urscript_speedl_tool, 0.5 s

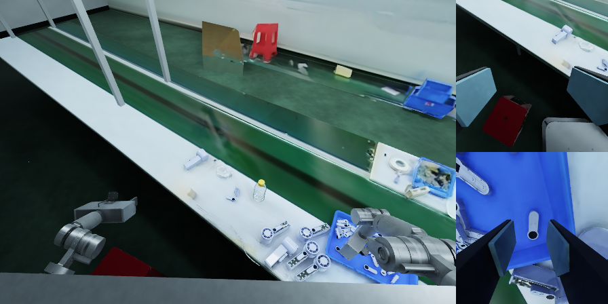R 484 925 307, 0 100 -1, -76 0 -65, 36. L -394 723 408, 1 70 72, 100 -2 1, 82. Base. Camera 979, 0 74 67, 100 0 0

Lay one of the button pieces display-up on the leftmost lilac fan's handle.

speedl(in_tool([-0.004, 0.003, 0.017, 0.00, 0.00, 0.09]), a=5) # right
rq_move(149) # right
speedl(in_tool([0.000, 0.000, -0.002, 0.00, 0.00, 0.00]), a=5) # left
rq_move(0) # left
set_base([0.000, 0.000, 0.000])
